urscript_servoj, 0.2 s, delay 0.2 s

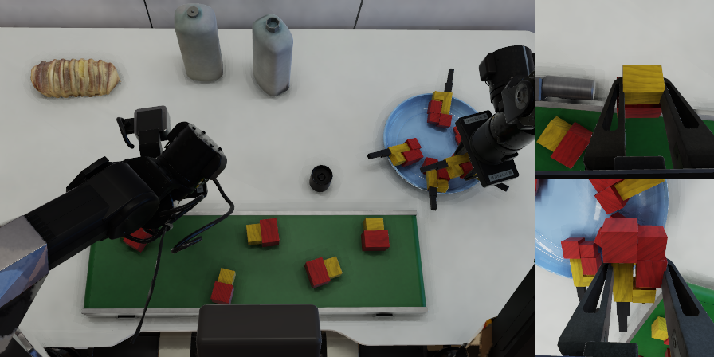R joints -1 114 -93 67 1 74, 317 -327 98, 6 4 -100, -95 -30 -7, 35. L joints -47 104 -79 43 22 -50, 288 130 122, 53 1 -85, 13 -99 7, 28. Camera 1 2 865, 35 -2 -94, 0 -100 2
servoj([-0.0115, 1.9846, -1.6205, 1.1751, 0.0198, 1.2969]) # right
rq_move(162) # right
servoj([-0.8182, 1.8092, -1.3873, 0.7586, 0.3921, -0.8678]) # left
rq_move(182) # left

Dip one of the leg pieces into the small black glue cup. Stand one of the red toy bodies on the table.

servoj([-0.0615, 1.8396, -1.3149, 0.9988, -0.0305, 0.9467]) # right
rq_move(255) # right
servoj([-0.8980, 1.8807, -1.1470, 0.2343, 0.6311, -0.7551]) # left
rq_move(255) # left
